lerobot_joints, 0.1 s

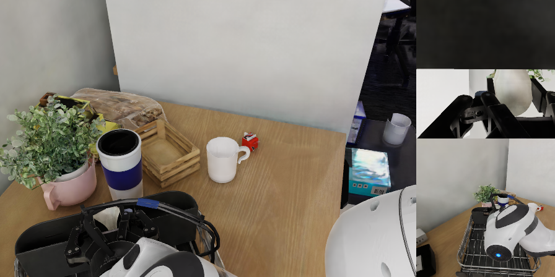R joints 52 58 -38 -87 -62 123 130, 756 81 177, 54 -82 -18, 83 55 0, 45. Camera 477 502 736, 19 -74 -64, -97 -25 0
{"j1.pos": 52.5, "j2.pos": 58.2, "j3.pos": -38.5, "j4.pos": -87.4, "j5.pos": -62.0, "j6.pos": 122.9, "j7.pos": 129.7, "grip.pos": 51}

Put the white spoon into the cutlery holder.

{"j1.pos": 51.5, "j2.pos": 58.2, "j3.pos": -37.4, "j4.pos": -86.8, "j5.pos": -60.6, "j6.pos": 123.2, "j7.pos": 128.5, "grip.pos": 12}
